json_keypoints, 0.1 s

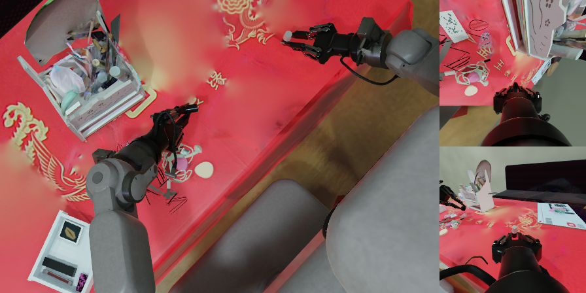R 408 -416 59, 80 34 -50, 39 -92 0, 18. L 447 -128 97, 16 -78 -61, 65 -38 66, 18. Camera 139 88 1353, 15 -16 -98, -72 -69 0
{"right": {"points": [312.4, -457.1, 118.8, 400.8, -398.9, 59.1, 415.5, -433.6, 59.0]}, "left": {"points": [426.8, -35.0, 170.2, 458.8, -135.5, 109.7, 434.2, -120.9, 84.5]}}

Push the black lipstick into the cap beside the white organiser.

{"right": {"points": [333.1, -421.4, 132.3, 418.6, -360.5, 73.2, 428.6, -377.9, 73.3]}, "left": {"points": [425.1, -43.2, 185.7, 457.2, -133.5, 112.8, 448.4, -122.8, 98.4]}}
